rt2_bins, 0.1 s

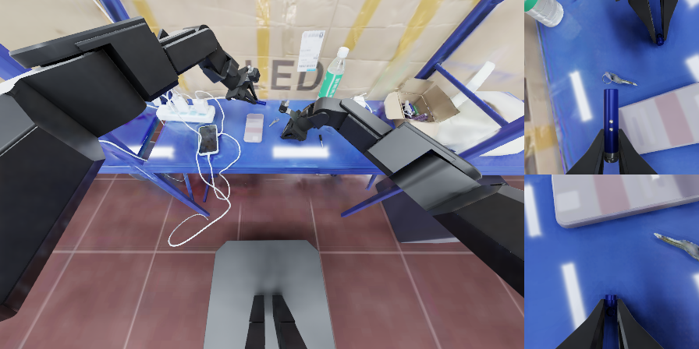R 635 -61 13, 18 58 -79, 96 -29 0, 11. L 721 55 107, 11 -63 -77, -86 33 -40, 11. Base. Camera 218 29 446, 49 0 -87, -1 -100 0

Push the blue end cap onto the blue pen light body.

0 128 128 128 128 128 128 255 128 128 128 128 128 128 255 128 128 128
